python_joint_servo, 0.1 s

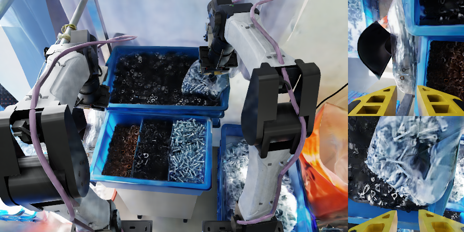R joints 8 113 104 -63 0 5, 440 -105 162, 29 5 -96, 6 -100 -4, 20. L joints 7 91 72 -57 -10 12, 324 242 139, 21 19 -96, -3 -98 -20, 20. Camera -87 9 710, 55 0 -83, 0 -100 0
right.servo_j([0.146, 1.977, 1.808, -1.106, -0.008, 0.091])
right.gripper.move(0.020)
left.servo_j([0.129, 1.590, 1.250, -0.996, -0.168, 0.201])
left.gripper.move(0.020)

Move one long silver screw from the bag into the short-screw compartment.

right.servo_j([0.151, 1.993, 1.826, -1.104, -0.003, 0.097])
right.gripper.move(0.019)
left.servo_j([0.129, 1.561, 1.242, -1.009, -0.125, 0.212])
left.gripper.move(0.019)
